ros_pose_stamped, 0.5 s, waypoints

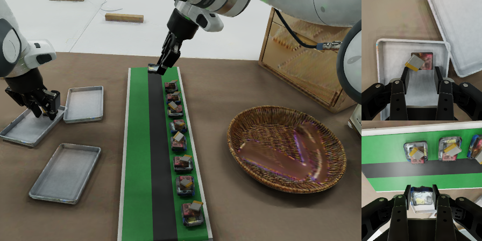R 700 20 111, -1 42 -91, -100 -4 0, 36. L 591 331 19, 16 -4 -99, -23 -97 0, 41. Camera 6 -17 516, 75 -3 -66, -1 -100 3
right_pose: {position: {x: 0.7002, y: 0.0195, z: 0.1111}, orientation: {x: -0.703, y: 0.678, z: 0.154, w: 0.149}}
right_gripper: {position: 0.0362}
left_pose: {position: {x: 0.5913, y: 0.3313, z: 0.0186}, orientation: {x: 0.989, y: -0.118, z: 0.084, w: 0.009}}
left_gripper: {position: 0.0411}

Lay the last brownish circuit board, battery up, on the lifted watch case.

right_gripper: {position: 0.0001}
left_pose: {position: {x: 0.5937, y: 0.3331, z: 0.0161}, orientation: {x: 0.988, y: -0.130, z: 0.086, w: 0.013}}
left_gripper: {position: 0.0415}
